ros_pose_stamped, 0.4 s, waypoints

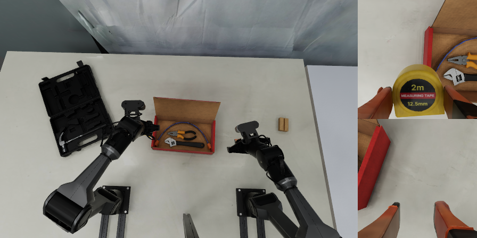R 238 -232 139, 39 10 -91, 26 -97 0, 36. L 271 170 183, 23 -8 -97, 0 -100 9, 55. Camera 60 22 971, 31 0 -95, 2 -100 0
right_pose: {position: {x: 0.2378, y: -0.2325, z: 0.1386}, orientation: {x: -0.970, y: -0.126, z: -0.206, w: 0.027}}
right_gripper: {position: 0.0361}
left_pose: {position: {x: 0.2708, y: 0.1698, z: 0.1827}, orientation: {x: 0.992, y: 0.006, z: 0.115, w: 0.042}}
left_gripper: {position: 0.0552}

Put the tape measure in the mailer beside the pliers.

right_pose: {position: {x: 0.2379, y: -0.2325, z: 0.1384}, orientation: {x: -0.970, y: -0.125, z: -0.207, w: 0.028}}
right_gripper: {position: 0.0360}
left_pose: {position: {x: 0.2592, y: 0.0236, z: 0.1377}, orientation: {x: 0.986, y: -0.128, z: 0.102, w: 0.015}}
left_gripper: {position: 0.0485}
